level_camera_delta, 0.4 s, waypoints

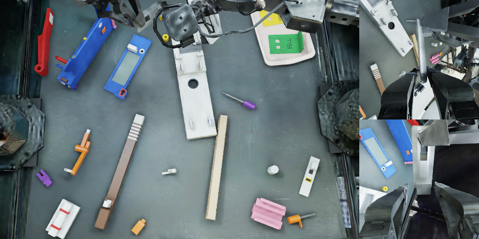R -33 590 379, -73 64 25, -38 -67 64, 34. L -84 568 336, 62 76 -20, 71 -66 -25, 9. Camera 874, -1 97 24, 100 1 0

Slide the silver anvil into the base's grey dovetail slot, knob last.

R499494500500500501500 L500499500500500500491
